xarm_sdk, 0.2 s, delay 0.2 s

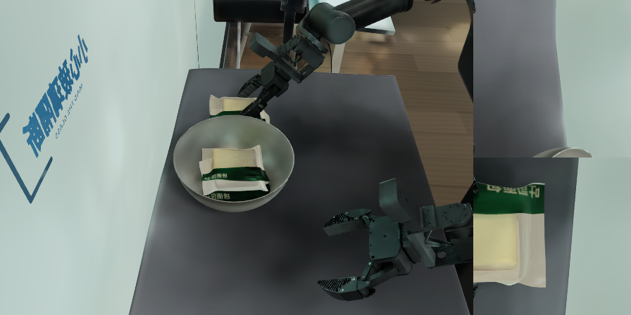R 441 -310 80, 67 6 -74, 10 -99 1, 77. L 267 232 198, 80 -11 -59, -14 -99 -1, 105. Camera 383 639 875, 5 -69 -73, -100 -8 1
right.set_servo_cartesian([441.2, -309.7, 79.6, 179.3, -42.3, 6.2])
right.set_gripper_position(626)
left.set_servo_cartesian([267.2, 231.6, 197.5, -179.4, -54.1, -8.3])
left.set_gripper_position(850)

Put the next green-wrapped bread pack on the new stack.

right.set_servo_cartesian([441.1, -309.3, 61.5, 179.3, -41.9, 6.7])
right.set_gripper_position(608)
